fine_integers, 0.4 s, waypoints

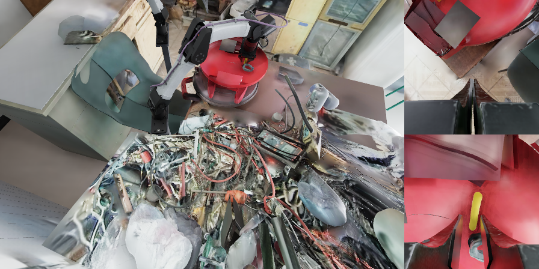R 449 -56 105, 13 50 -85, 94 -33 -5, 24. L 265 141 246, 38 -71 -59, -92 -36 -16, 0. Camera 171 -829 810, 3 45 -89, 100 -7 0
44928,-5565,10475,-22346,-15637,-5790,2435,26466,14124,24588,20078,-14894,11506,0

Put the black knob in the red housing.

43085,-9332,19304,-24786,-12176,-7868,2412,26482,14139,24602,20082,-14903,11526,0
